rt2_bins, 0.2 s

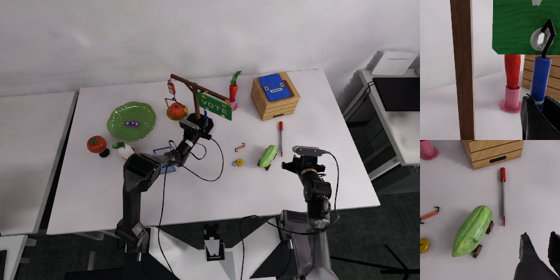R 205 -338 209, 75 -14 -65, -18 -98 0, 20. L 458 2 148, 82 -57 3, -57 -82 0, 10. Camera -148 1 1034, 49 -1 -87, -7 -100 -3

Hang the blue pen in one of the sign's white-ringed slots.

0 128 128 128 128 128 128 205 129 127 128 128 128 128 255
